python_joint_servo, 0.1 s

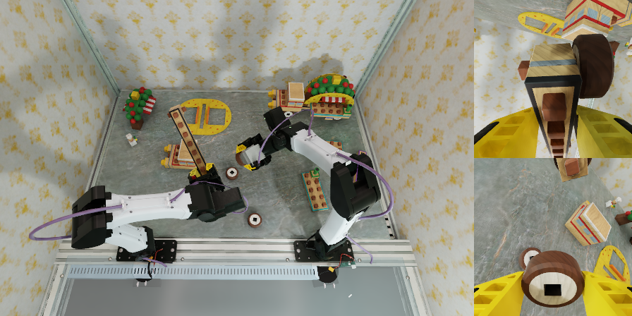R joints 26 98 72 -38 -45 -100, 291 -27 148, -6 77 -64, 70 49 52, 51. L joints -71 81 56 -54 -69 87, 218 106 204, 92 19 -34, -28 93 -24, 31. Camera -165 3 954, 49 -1 -87, 0 -100 1
right.servo_j([0.457, 1.719, 1.250, -0.669, -0.789, -1.750])
right.gripper.move(0.051)
left.servo_j([-1.231, 1.407, 0.981, -0.944, -1.209, 1.527])
left.gripper.move(0.031)

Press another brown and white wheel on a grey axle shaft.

right.servo_j([0.447, 1.653, 1.175, -0.520, -1.028, -1.863])
right.gripper.move(0.009)
left.servo_j([-1.248, 1.383, 0.949, -0.889, -1.288, 1.584])
left.gripper.move(0.000)
